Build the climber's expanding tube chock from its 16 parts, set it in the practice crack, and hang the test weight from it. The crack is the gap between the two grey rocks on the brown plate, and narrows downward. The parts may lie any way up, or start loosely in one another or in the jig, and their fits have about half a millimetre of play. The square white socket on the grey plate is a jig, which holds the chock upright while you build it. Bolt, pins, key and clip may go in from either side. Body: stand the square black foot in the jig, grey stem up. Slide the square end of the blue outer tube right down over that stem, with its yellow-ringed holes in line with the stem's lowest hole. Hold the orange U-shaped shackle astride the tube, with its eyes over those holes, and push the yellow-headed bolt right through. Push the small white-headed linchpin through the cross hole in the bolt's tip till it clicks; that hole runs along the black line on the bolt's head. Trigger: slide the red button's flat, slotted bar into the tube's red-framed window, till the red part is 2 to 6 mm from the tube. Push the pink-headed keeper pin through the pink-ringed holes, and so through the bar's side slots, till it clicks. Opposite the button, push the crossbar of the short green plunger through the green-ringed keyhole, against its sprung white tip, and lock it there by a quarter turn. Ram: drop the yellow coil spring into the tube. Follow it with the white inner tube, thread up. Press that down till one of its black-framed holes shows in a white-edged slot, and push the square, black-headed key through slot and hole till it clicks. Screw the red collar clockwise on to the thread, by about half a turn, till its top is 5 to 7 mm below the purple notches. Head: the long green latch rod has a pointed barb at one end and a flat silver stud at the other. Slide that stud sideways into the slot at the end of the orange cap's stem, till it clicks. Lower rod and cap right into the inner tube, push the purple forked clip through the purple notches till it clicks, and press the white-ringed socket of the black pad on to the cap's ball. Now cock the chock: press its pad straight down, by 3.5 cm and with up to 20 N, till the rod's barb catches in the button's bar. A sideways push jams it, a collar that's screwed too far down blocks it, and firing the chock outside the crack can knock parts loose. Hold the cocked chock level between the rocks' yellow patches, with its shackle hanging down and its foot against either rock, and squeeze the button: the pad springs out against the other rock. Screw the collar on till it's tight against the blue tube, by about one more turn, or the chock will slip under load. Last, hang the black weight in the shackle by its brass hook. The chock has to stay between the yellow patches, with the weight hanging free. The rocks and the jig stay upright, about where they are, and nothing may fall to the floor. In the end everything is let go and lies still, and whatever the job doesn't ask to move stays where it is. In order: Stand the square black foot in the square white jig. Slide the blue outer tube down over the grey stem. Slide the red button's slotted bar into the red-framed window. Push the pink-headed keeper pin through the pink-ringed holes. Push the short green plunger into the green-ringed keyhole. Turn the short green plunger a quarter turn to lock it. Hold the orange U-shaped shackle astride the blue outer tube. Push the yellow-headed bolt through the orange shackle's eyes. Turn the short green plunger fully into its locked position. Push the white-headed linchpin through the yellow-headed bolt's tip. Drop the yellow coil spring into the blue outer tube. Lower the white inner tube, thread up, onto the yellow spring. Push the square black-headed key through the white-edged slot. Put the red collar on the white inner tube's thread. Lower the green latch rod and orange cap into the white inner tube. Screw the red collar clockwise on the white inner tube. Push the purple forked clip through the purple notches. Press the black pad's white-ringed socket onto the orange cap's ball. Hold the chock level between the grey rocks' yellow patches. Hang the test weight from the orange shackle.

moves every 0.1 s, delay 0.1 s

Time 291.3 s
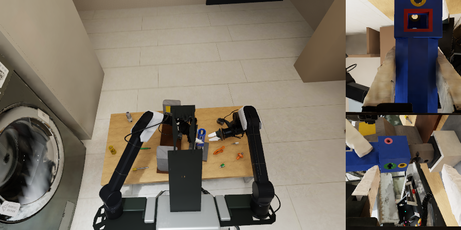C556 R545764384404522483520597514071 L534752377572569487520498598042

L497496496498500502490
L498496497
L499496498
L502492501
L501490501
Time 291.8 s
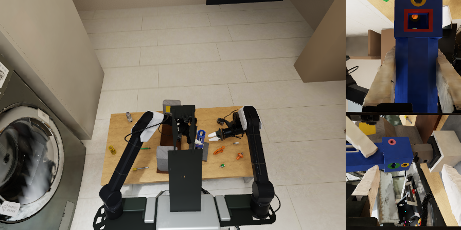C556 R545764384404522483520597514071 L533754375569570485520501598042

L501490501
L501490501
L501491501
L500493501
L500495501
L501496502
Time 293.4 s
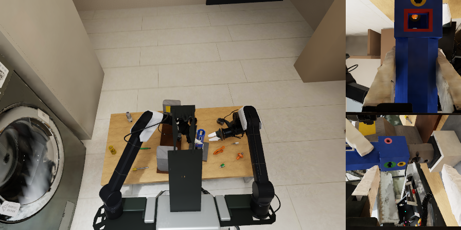C556 R545764384404522483520597514071 L532752375569570485520501598042

L503495501
L503496501
L502498500
L502499499
hold
L502499500
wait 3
L500504499
L499507498500500501490
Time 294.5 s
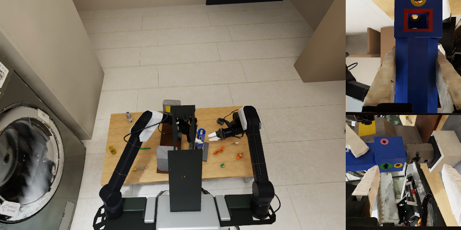C556 R545764384404522483520597514071 L533751376571569486520500598042

L498509498
L498509499
L498508500
L498508501
L498509501
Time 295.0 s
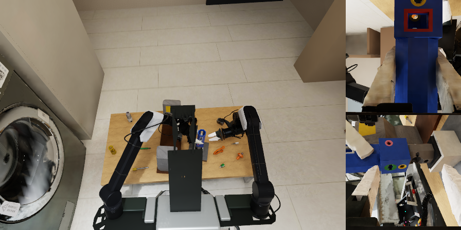C556 R545764384404522483520597514071 L534753375571569486520500598042

L498509501
L498509500
L498508500
L499508500
L499508499
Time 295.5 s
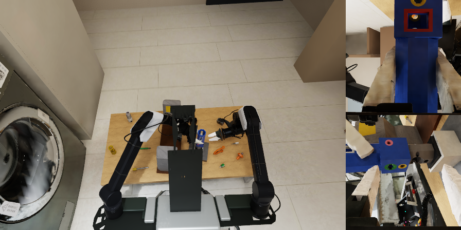C556 R545764384404522483520597514071 L533753376571569486519500598042

L499508499
L499508499
L499507499
L499507498
L499507498
L499506498
L499506498
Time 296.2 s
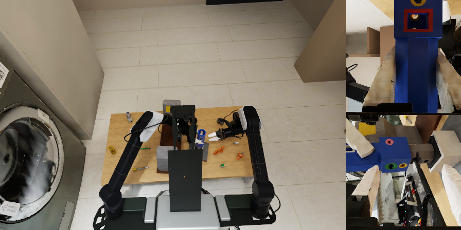C556 R545764384404522483520597514071 L533753376571569486520499598042

L499506498
L499506498
L499506498
L499506498
L499506498
L499503499
L499500499
L499498499
L499494500
L499489502501500499490
L499489503
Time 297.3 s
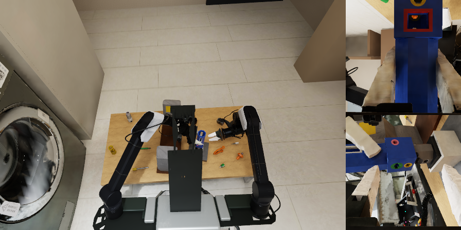C556 R545764384404522483520597514071 L533755375570570486520500598042

L499489503
L499491502
L499491502
L499491502
L499491503
L500493502
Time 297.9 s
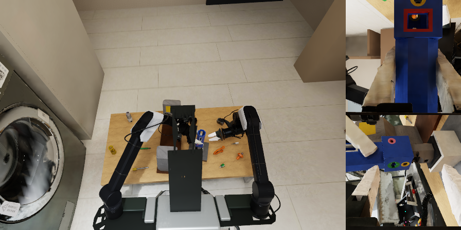C556 R545764384404522483520597514071 L533753376570570486520499598042

L500497501
hold
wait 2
L501497499499500499490
L502496498
L501498499
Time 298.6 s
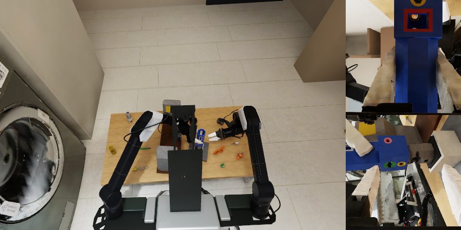C556 R545764384404522483520597514071 L533752376571569486520500598042

L501499499
L501500498
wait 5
L500502500
L500504500
L500506500
L499508500
L499508501
L499508501
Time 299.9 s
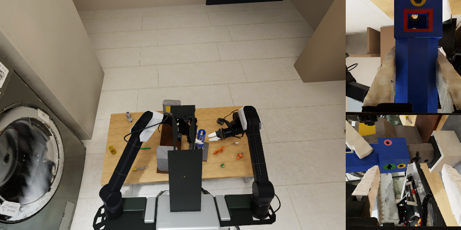C556 R545764384404522483520597514071 L533752375571569486520500598042

L499508501
L499508501
L499508501
L499508501
L499507500
L499508500
L499507500
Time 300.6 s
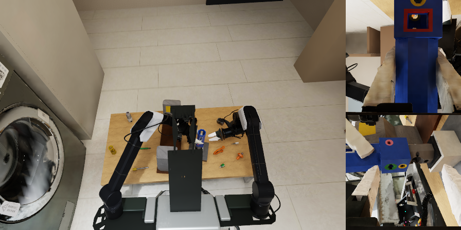C556 R545764384404522483520597514071 L533753376572568486520500598042

L499507500
L500503500
hold
L500496501
L499497501
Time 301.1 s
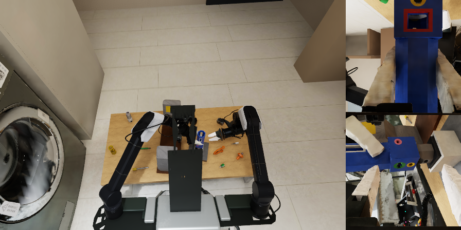C556 R545764384404522483520597514071 L533756375571569486520500598042

L499497501
L500498501
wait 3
L500506500
L500512500
L500516499
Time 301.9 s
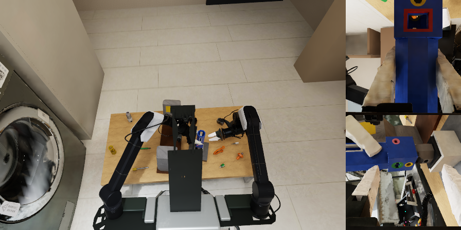C556 R545764384404522483520597514071 L533756376571569486520500598042

L500519500
L500516500
L501513500
L501509499
L501507499
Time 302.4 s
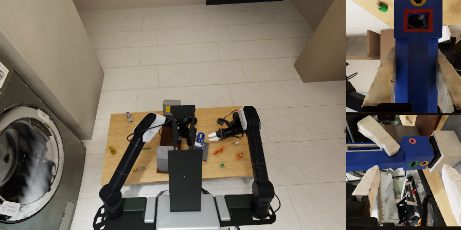C556 R545764384404522483520597514071 L533762376571569486520500598042

L500504499
L500502499
hold
L501502499
L501502499
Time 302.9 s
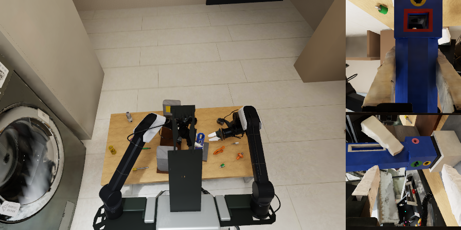C556 R545764384404522483520597514071 L533763376571569486520500598042

hold
L500500500500500500514
L500500500500500500508
L500500501500500500506
hold
L494495501
L489490502
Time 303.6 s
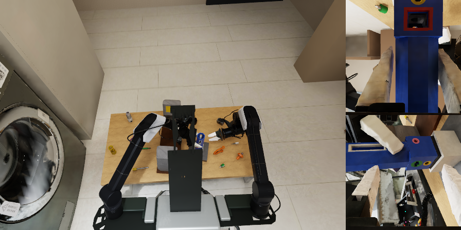C556 R545764384404522483520597514071 L533763376571569486520500598050

L486486504
L485485506
L483493508500497502500
L481501511499495503500
L472506519498491504500
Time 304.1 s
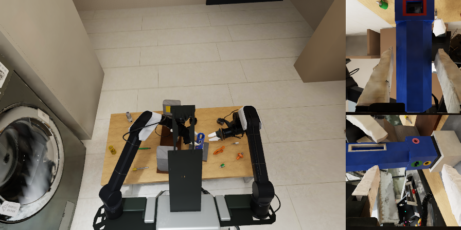C556 R545764384404522483520597514071 L527758377571569487519500598050

L463508526498488506500
L450509531498485508500
L443508534498482508500
L437508533498480509494
L435509530498480509494
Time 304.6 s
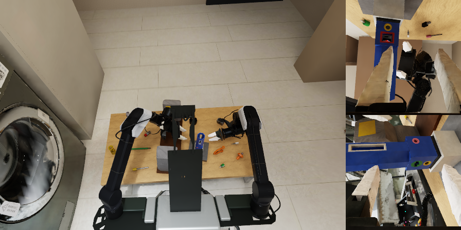C556 R545764384404522483520597514071 L507762390565576500495505600049

L435511525498481509493
L433515522498481509495
L433519518498481508494
L432521515498480508500
L432522510498480508494
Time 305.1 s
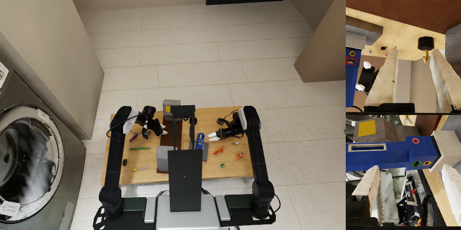C556 R545764384404522483520597514071 L475769401552584517462505593039

L433521507498481508495
L438518502498483507495
L443516500498484507500
L453514498498487506500
L462512499499489504500
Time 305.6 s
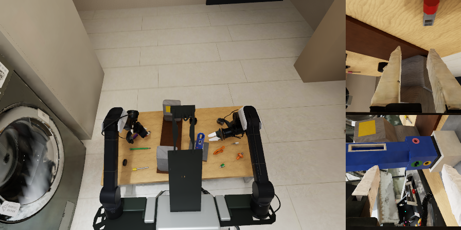C556 R545764384404522483520597514071 L447778404535589527437501578032

L480513500499494502500
L494515500499497501500
L500510500
L500504500
hold
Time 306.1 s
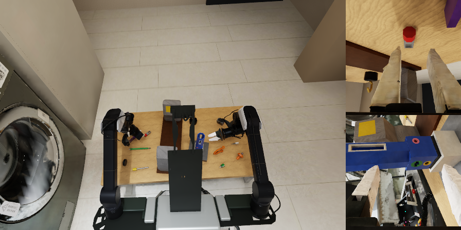C556 R545764384404522483520597514071 L439783403531591529431501572032

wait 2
L506507502
L510514504501500500500
L513522505
L512526503
L509521504
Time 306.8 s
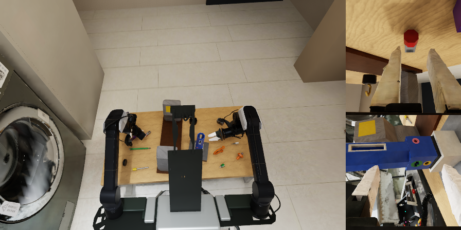C556 R545764384404522483520597514071 L443789406530590530430499572032

L506514503
L502507502
L501502502
L500500501501500500468
L500500500501500500468
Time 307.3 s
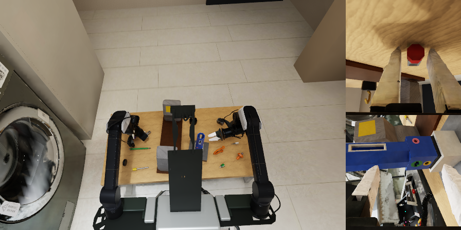C556 R545764384404522483520597514071 L445794407531590530431500572025

L500501499500500500483
L500501498499500500483
L500500499500500500483
L500490500
L500480499
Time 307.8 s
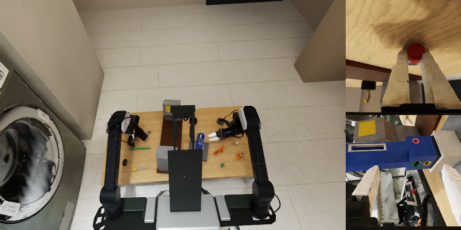C556 R545764384404522483520597514071 L445793407531590531431499572017

L500475502
L500476503
L500487500
L500496499
hold
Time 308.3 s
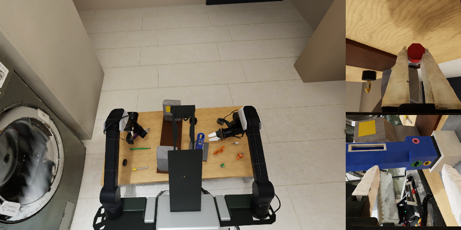C556 R545764384404522483520597514071 L445784408531590532431498572017

hold
hold
L509500498499503500490
L518500497499507499490
L535498495499513499490
L544496494500517499490
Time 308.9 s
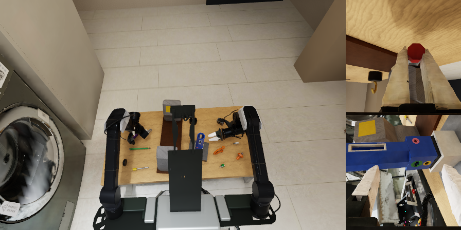C556 R545764384404522483520597514071 L449785406533590528435500576017

L558493489500522497490
L565491485500524497490
L568488481500525497490
L567485478501526496490
L564482474501526496490
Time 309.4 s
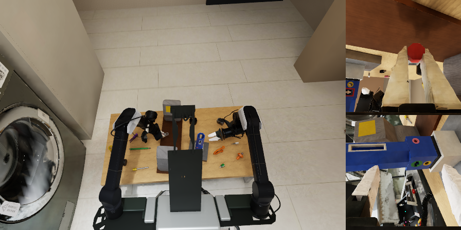C556 R545764384404522483520597514071 L478781398543589511470503595017

L562481471501526496490
L555481471502524496490
L549481473502521496490
L539486478501515497490
L533489482501511497490
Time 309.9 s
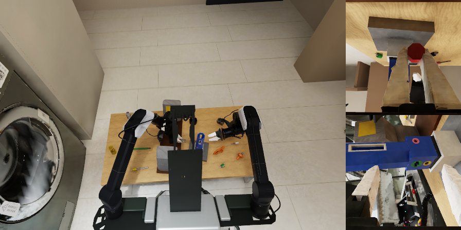C556 R545764384404522483520597514071 L504773384549587494510501599017

L523495489501506499490
L518499494
L510500498
L504500500
L500499502
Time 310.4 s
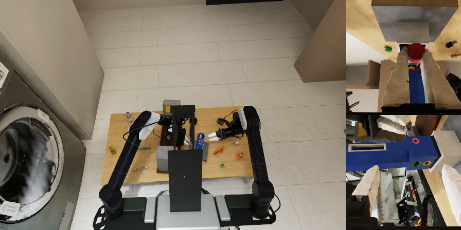C556 R545764384404522483520597514071 L514771379550586490518501598017

L500499502
L500499502
L500499502
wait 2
L504499500
L508498499502500500490
L510498497
L510499495
L508501496
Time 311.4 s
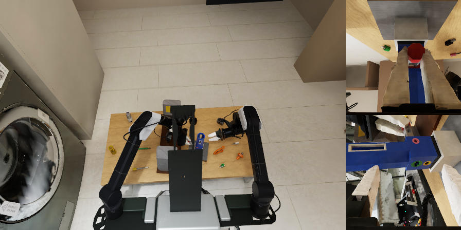C556 R545764384404522483520597514071 L516770379550586492518499598017

L507501497
L505500498
L503499498
L501500499
hold
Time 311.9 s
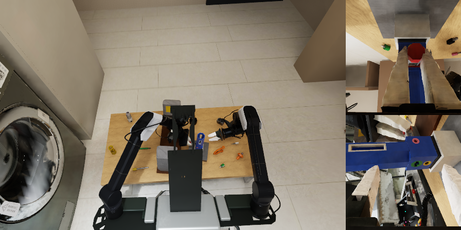C556 R545764384404522483520597514071 L518771379550586492518499598017

hold
L505500498
L509500497
L512500496
L512500496499500500490
L511500497
L511500497
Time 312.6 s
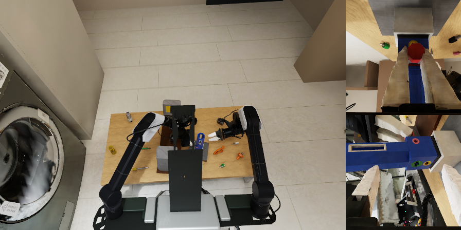C556 R545764384404522483520597514071 L522771378550586492517499598017

L507500498
L503500499
hold
hold
R502501500496500497500 L500500500500500500514
R504502500492501495500 L500500500500500500508
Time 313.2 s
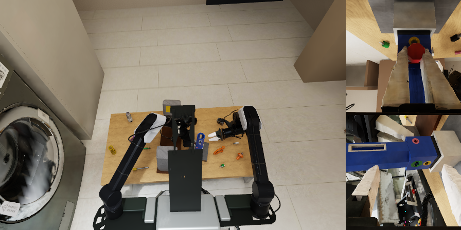C556 R545764384404523483521597513071 L524771378550586491518500598018

R508503501486503490500 L500500500500500500505
R511504502482504486500
R515504503479507483500 L496494500
R517506504476509481500 L493487501
R519505505476511480494 L490482502
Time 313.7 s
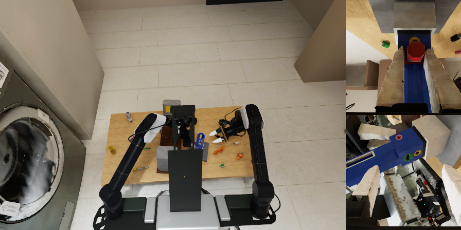C556 R550767384410539480543588478071 L523770377550586491518500598025

R519505507477513479494 L490481504
R520504509479516479490 L493489502
R521504509480518479493 L496497501
R522504508481519480491 L497501499
R522503509482521481493 L498502498
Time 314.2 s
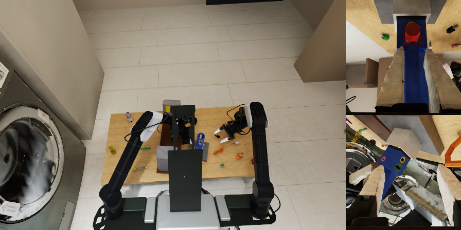C556 R560771388425563481557547432058 L521763378550586492517499598025

R523505510484523481490 L498502499
R524505511485524481493 L498501500
R524507511486526482491
R524508512487527483493
R524509513489528484490
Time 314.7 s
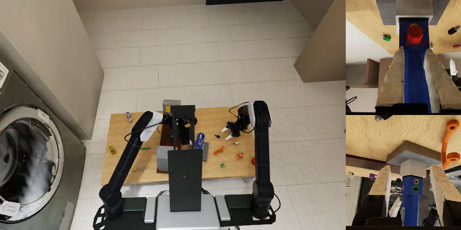C556 R572774393444582489527505404043 L521764378550586492518499598025

R524509514491529485493
R525508514492530486491
R525507513493531486493
R526506514495532487492
R525505514496532489495
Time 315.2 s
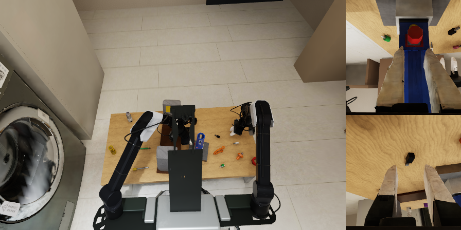C556 R585779400465594500470488405029 L521764378550586492518499598025

R525503515498532490500
R525502515499533490500
R523500513501531492500
R521499512502528493500
R518500510502523495500
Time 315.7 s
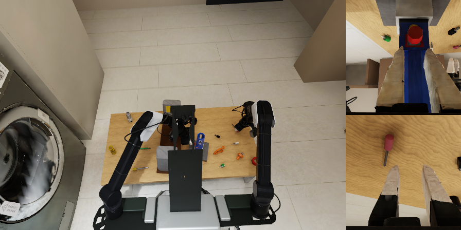C556 R596780407483598511424494436025 L521764378550586492518499598025

R514501509502519496500
R508507505501511498500
R502513503501503499500
R501511501
R500506498
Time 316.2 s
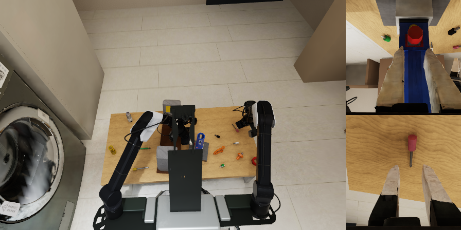C556 R601782412493598518409501459025 L521764378550586492518499598025

R499501499
hold
hold
R499509500
R498517500499499500500
R498524499
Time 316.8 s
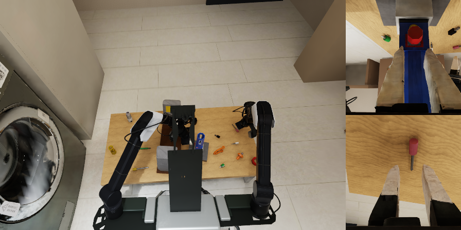C556 R602784412493598518409501459025 L521764378550586492518499598025

R497527499
R496520503
R497513503
R498506503
R498502503
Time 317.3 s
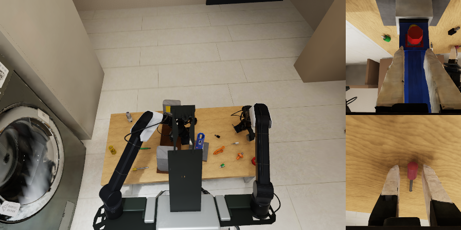C556 R602794411493599515409500459025 L521764378550586492518499598025

R498500503500499500474
R498500502500499500474
R498501501500500500488
R497501500500500500488
R498501499500499500488
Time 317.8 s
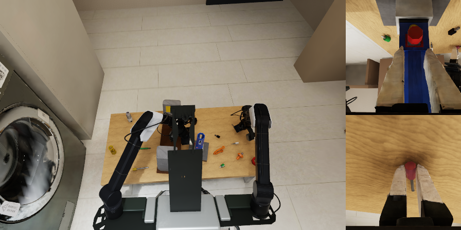C556 R602794412494598516409501459012 L521764378550586492518499598025

R498490500
R499479501
R500475501
R501475503
R502486500
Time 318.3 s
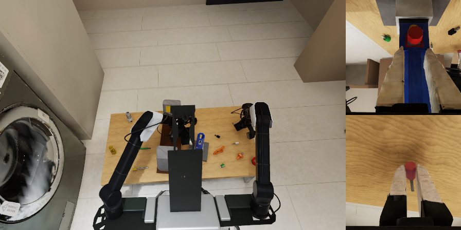C556 R601788412493598516409501458012 L521764378550586492518499598025

R501495498
R501499498
R502500498
R502499499
hold
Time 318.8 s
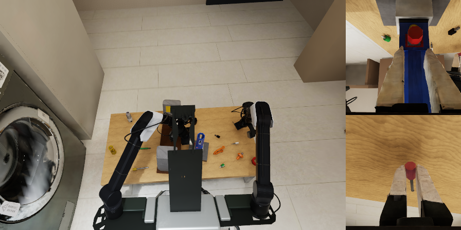C556 R601786412493598516409501458012 L521764378550586492518499598025

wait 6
R496499501500496500490 L493497505503502500500
R492498502500492500490 L487494509505503500500
R485496504500485501490 L473487517509504501500
R477493506501479502490 L464481523514506501500
R470491508502473503490 L452475526517509503500
R467490507502469503490 L444472526519510504500
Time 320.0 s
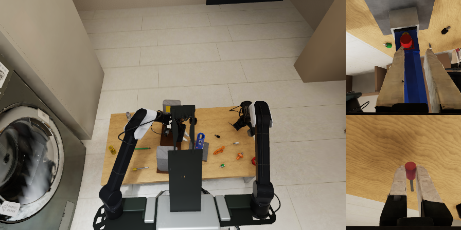C556 R595784412489599513423499436012 L509760383548588499529485594025

R465488507503467503490 L439471522520511506500
R464487506503467504490 L436470517520511508500
R464486505504468505490 L436470510519512509500
R465487504505468505490 L435470505520513510500
R465489501505468505490 L435470498520513512500
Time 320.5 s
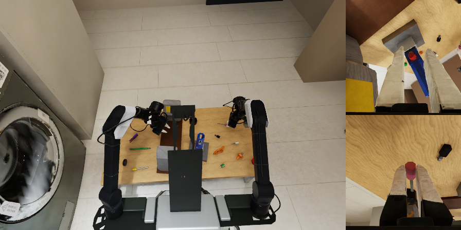C556 R579777413476597508473501404012 L480746391538590521555460573025

R464490500506468506490 L435471493519513514500
R464492499507468506490 L437472486518514516500
R465494498507469506490 L437473480517514518500
R465497497507469507490 L440475472516515520500
R465500496508469508490 L441476468516515522500
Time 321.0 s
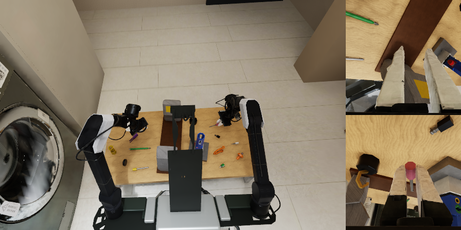C556 R563772412464593501531513406012 L449733385522588541584461538025

R465501494508469508490 L449481465513514522500
R464501493509469508490 L456485464511512521500
R464500493510470509490 L467490468508510517500
R465499491510471510490 L473493472506507515500
R469499490509474509490 L482495481504505511500
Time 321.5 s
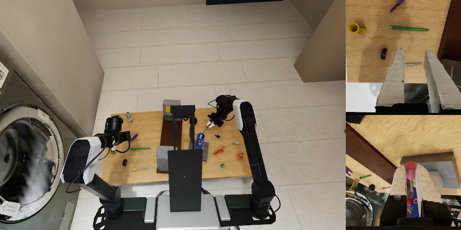C556 R546771409452588492573535441012 L428725369503583555599490509025

R471499491508476508490 L488498487503503508500
R476499490506481507490 L494498494502501504500
R479499489505486506490 L498500497
R487500487503493503490
R493500485
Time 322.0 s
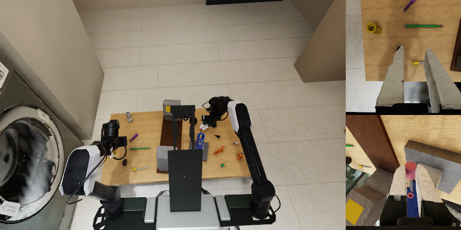C556 R535771403446583485583549473012 L424724365498581558600499505025

R497498491
R498498497
R498500500
R498501500
R497501500
